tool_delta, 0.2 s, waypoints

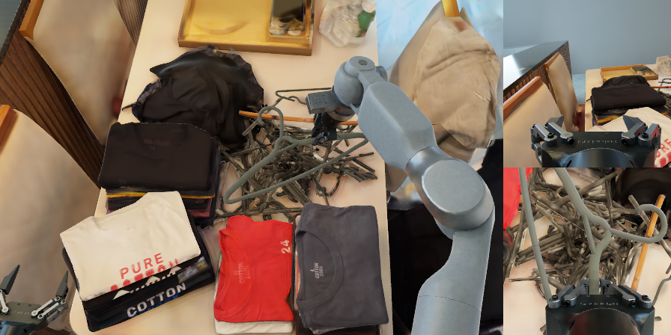R 166 1100 644, -19 98 10, -21 -14 97, 18. L -406 922 251, 7 29 95, 99 8 -10, 93. Camera 1227, 0 89 46, 100 0 0

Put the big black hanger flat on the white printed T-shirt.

R542503450497500499482 L516528537484491513485
